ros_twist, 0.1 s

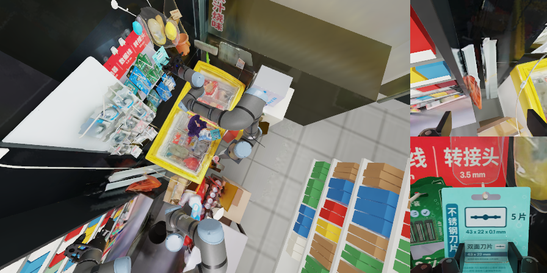R 784 -494 581, 97 1 -24, 1 -100 0, 54. L 375 442 594, 46 -3 -89, -1 -100 3, 87. Camera 172 -158 1378, 11 -13 -99, -79 -62 0

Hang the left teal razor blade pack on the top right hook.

right_twist: {linear: {x: 0.008, y: -0.001, z: 0.000}, angular: {x: 0.00, y: 0.00, z: 0.00}}
right_gripper: {position: 0.014}
left_twist: {linear: {x: 0.000, y: 0.000, z: 0.000}, angular: {x: 0.00, y: 0.00, z: 0.00}}
left_gripper: {position: 0.087}
